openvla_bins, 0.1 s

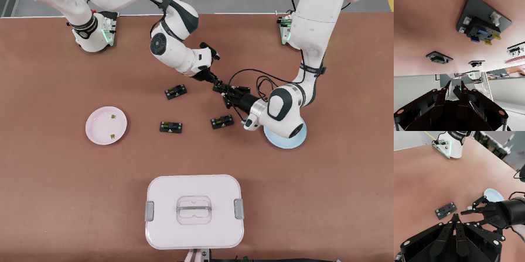R 93 -207 1036, 61 17 77, 55 61 -57, 3. L 119 -174 1047, -63 -49 60, -76 56 -34, 29. Camera 1034, -2 -35 -94

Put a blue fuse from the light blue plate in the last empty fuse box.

133 126 132 133 130 140 0 131 129 127 118 122 136 0
